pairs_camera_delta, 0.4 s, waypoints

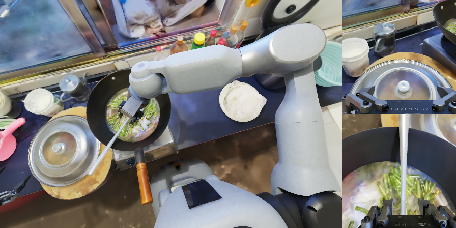R -195 28 691, -44 41 79, -82 -55 -17, 40. L -546 203 575, 20 -56 80, 97 22 -8, 102. Camera 886, 0 -29 -96

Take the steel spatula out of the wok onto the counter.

R: position x=-7 y=+10 z=+16 rotation rx=+0.0 ry=-0.1 rz=-0.3 grip=-1
